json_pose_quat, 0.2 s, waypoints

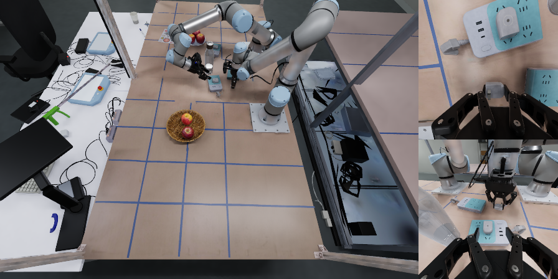R 422 80 110, -81 -15 -57, -18 98 0, 68. L 238 93 33, 0 0 -100, -10 -99 0, 46. Camera 445 1128 1024, -3 -49 -87, -100 -1 4
{"right": {"position": [0.422, 0.080, 0.110], "rotation": [0.461, 0.080, -0.883, 0.044], "gripper": 0.068}, "left": {"position": [0.238, 0.093, 0.033], "rotation": [0.001, -0.999, 0.052, -0.001], "gripper": 0.046}}

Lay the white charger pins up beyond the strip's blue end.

{"right": {"position": [0.425, 0.082, 0.106], "rotation": [0.461, 0.079, -0.883, 0.044]}, "left": {"position": [0.238, 0.091, 0.028], "rotation": [0.000, -0.999, 0.053, 0.000], "gripper": 0.007}}
